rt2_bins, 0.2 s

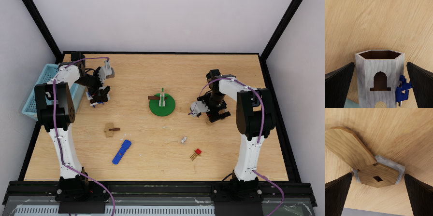R 379 -276 13, -2 0 -100, 93 38 -2, 88. L 460 277 48, 23 -57 -79, -92 -40 2, 89. Camera -152 0 963, 50 -1 -87, 0 -100 1

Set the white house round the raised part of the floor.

0 129 128 145 128 128 122 0 124 133 144 130 129 128 0
